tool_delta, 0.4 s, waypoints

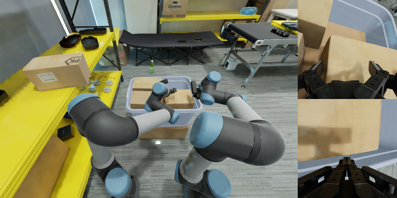R 359 689 701, -6 91 40, 3 -40 91, 1. L 145 676 706, 33 74 59, 91 -42 2, 85. Camera 1240, -1 72 69, 100 2 0

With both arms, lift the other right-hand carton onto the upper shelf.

R513499504500500499499 L492507506499498501501
